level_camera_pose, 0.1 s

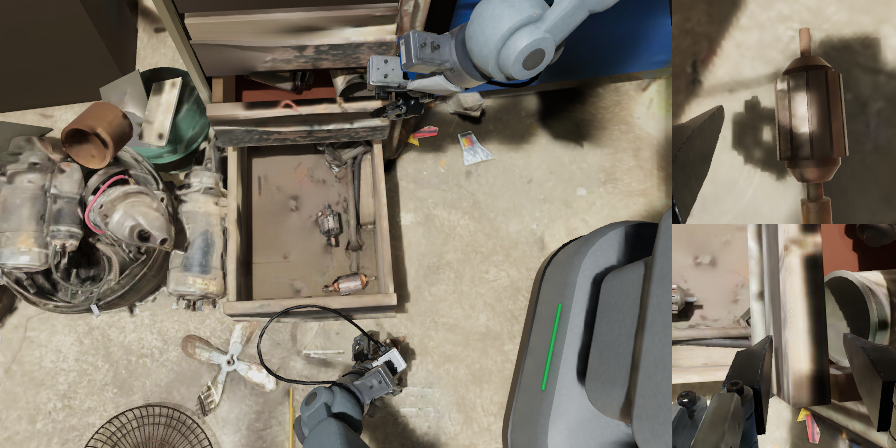R 56 757 422, -46 86 21, -4 -26 97, 40. L 102 1132 38, 39 84 37, 56 10 -82, 91. Camera 1187, -1 96 27, 100 1 0
R514689356454586521496474597040 L526783259539584537556510418091

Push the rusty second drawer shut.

R512683352452584526498470595021 L525790260538585537557510418092
